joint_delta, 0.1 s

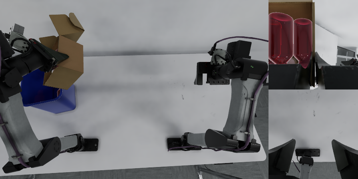R joints -11 86 109 -87 -5 -10, 277 -354 298, 45 0 -89, 1 -100 0, 87. L joints 11 82 122 -72 27 -38, 310 272 447, 83 -29 -47, 15 -69 71, 5. Camera -16 8 864, 41 -2 -91, -1 -100 2

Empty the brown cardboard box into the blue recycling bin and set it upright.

L503503500515500502495
